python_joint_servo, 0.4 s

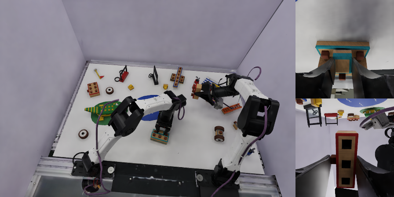R joints -9 118 92 -61 -54 96, 422 -211 171, 15 79 -59, -97 23 6, 42. L joints -53 134 108 -71 4 -38, 219 -24 37, -13 5 -99, -23 -97 -2, 31. Camera -135 50 882, 56 2 -83, 7 -100 3
right.servo_j([-0.159, 2.054, 1.604, -1.061, -0.942, 1.684])
right.gripper.move(0.042)
left.servo_j([-0.921, 2.334, 1.892, -1.240, 0.071, -0.663])
left.gripper.move(0.031)

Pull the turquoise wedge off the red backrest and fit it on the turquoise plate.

right.gripper.move(0.000)
left.servo_j([-0.921, 2.341, 1.893, -1.238, 0.072, -0.662])
left.gripper.move(0.044)
